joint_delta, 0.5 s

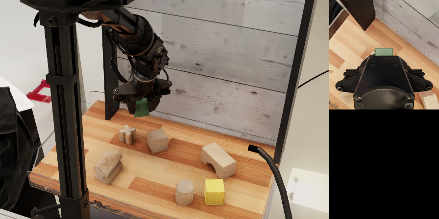R joints 7 11 28 26 32 -49, 337 79 83, 31 24 -92, 60 -80 0, 28. Camera -234 -191 541, 75 29 -60, 37 -93 0

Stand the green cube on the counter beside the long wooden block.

R319503623681496070488
